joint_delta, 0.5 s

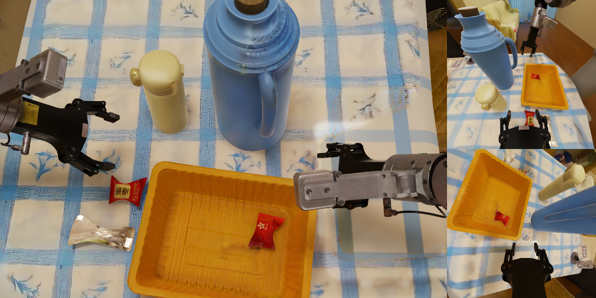R joints 29 58 -44 -117 -4 28 54, 395 -135 139, 31 46 -83, 92 8 39, 52. L joints -72 62 86 -83 -41 5 -64, 435 193 178, 1 -71 -71, -100 0 -2, 70. Camera 149 -10 849, 38 4 -93, 1 -100 -4

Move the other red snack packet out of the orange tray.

R623424395542388394655499 L495497503523411477529501
